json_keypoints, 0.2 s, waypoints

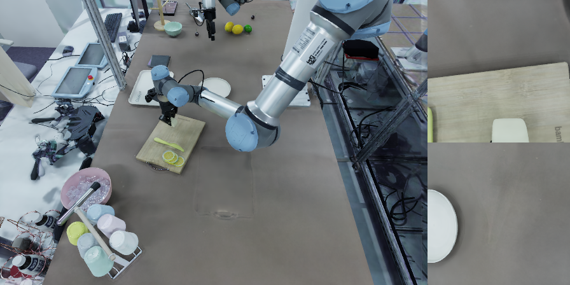R 449 -267 174, -9 34 -93, 23 -90 -36, 87. L 634 315 66, 0 0 -100, -43 -90 0, 29. Camera 380 1120 1014, 3 -58 -81, -100 -4 0
{"right": {"points": [459.5, -307.8, 286.0, 436.1, -218.0, 192.9, 461.3, -315.2, 154.7]}, "left": {"points": [634.3, 314.7, 186.0, 623.3, 293.0, 66.0, 644.5, 337.0, 66.0]}}

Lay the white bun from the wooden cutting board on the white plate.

{"right": {"points": [459.6, -307.8, 286.0, 436.3, -217.8, 193.0, 461.6, -315.3, 154.7]}, "left": {"points": [569.5, 185.3, 179.0, 556.3, 166.0, 58.8, 582.1, 207.7, 59.2]}}
